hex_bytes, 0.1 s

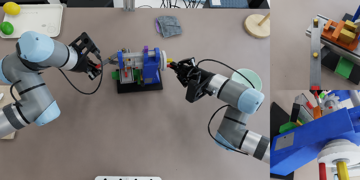R 167 635 340, -65 41 65, -5 -87 50, 13. L -149 654 332, 35 90 25, 58 0 -82, 32. Camera 774, 1 94 34, 100 -1 0

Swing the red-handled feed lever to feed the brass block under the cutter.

800800800800800800F6E800800800800800800A2F
